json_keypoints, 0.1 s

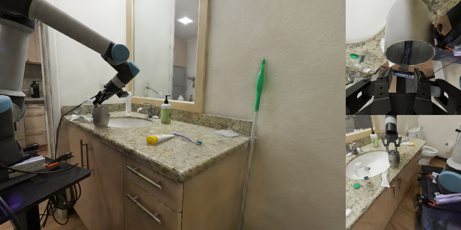R 429 -118 139, -4 74 -67, -100 -5 0, 37. Camera -440 -732 230, 97 20 -15, 21 -98 3
{"arm": {"points": [433.0, -207.3, 219.8, 457.2, -116.8, 139.4, 399.9, -119.8, 139.2]}}

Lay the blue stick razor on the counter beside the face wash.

{"arm": {"points": [432.4, -206.9, 251.9, 438.1, -117.6, 171.4, 418.0, -118.6, 171.3]}}
